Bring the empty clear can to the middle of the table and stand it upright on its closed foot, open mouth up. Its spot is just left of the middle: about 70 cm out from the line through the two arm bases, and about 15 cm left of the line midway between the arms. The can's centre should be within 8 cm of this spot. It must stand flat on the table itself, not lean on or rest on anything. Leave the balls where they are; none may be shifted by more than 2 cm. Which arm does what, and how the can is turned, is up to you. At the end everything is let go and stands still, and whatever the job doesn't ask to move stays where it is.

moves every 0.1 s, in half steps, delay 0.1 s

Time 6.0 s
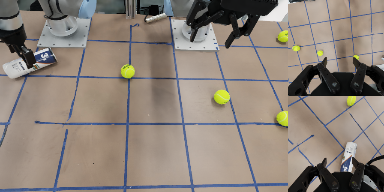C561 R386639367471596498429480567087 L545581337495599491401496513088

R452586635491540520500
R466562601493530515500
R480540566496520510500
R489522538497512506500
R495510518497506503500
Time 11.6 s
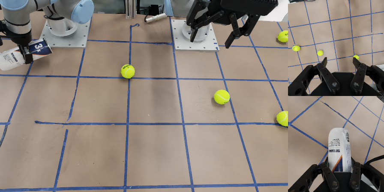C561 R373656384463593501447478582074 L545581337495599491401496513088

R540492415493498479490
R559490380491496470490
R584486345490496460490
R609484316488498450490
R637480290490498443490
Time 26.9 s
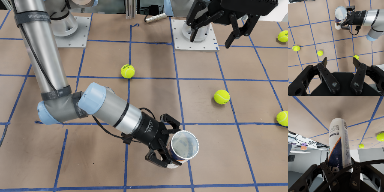C561 R537630278584543467537500593074 L545581337495599491401496513088

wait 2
R497510500
R497522500
R497532500
R497540500
R497540500
R499536499
R499530499
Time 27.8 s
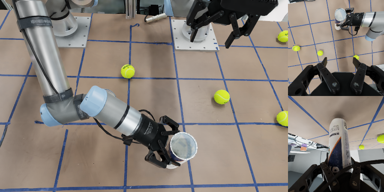C561 R537635278584543467537500593074 L545581337495599491401496513088

R499522499
R499516499
R499510499
R499506499500500500514
R499502499500500500514
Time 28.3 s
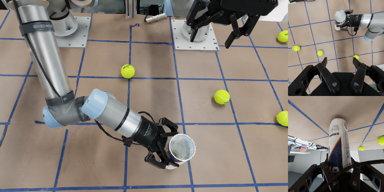C561 R537638278584543467537500593074 L545581337495599491401496513088

R499502499500500500514
R499500499500500500514
R490496504500500500514
R481490507
R473484512
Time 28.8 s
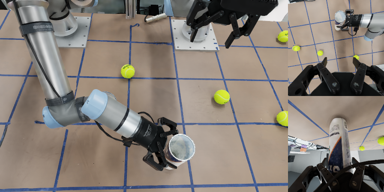C561 R536639278584543467537500593088 L545581337495599491401496513088

R469478513
R467474515
R466472516
R466470516
R466470516
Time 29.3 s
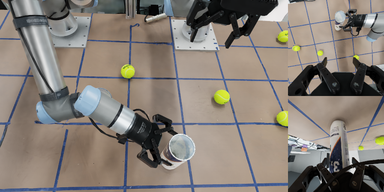C561 R532635279584543467537500593088 L545581337495599491401496513088

R467468515
R469468513
R470466512
R470464512
R473464512
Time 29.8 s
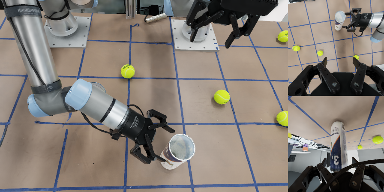C561 R527631281584543467537500593088 L545581337495599491401496513088

R474462511
R477460511
R479458509
R484468510
R490476507
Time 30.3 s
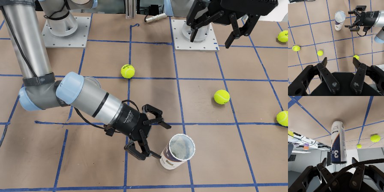C561 R523626283584543467537500593088 L545581337495599491401496513088

R494486506
R497492503
R499494501
R499496501
hold
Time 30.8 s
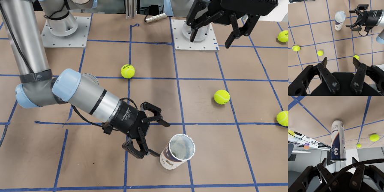C561 R522624283584543467537500593088 L545581337495599491401496513088

hold
hold
hold
hold
hold
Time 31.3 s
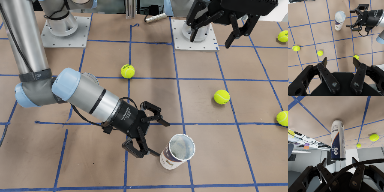C561 R522624283584543467537500593088 L545581337495599491401496513088

hold
hold
hold
hold
hold
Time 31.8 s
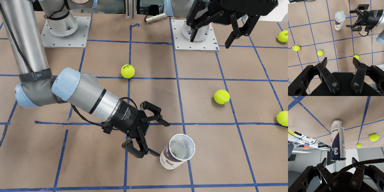C561 R522624283584543467537500593088 L545581337495599491401496513088

hold
hold
hold
hold
hold
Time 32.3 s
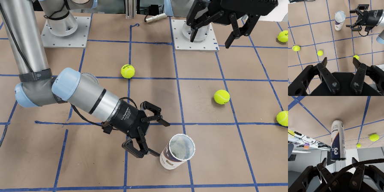C561 R522624283584543467537500593088 L545581337495599491401496513088

done
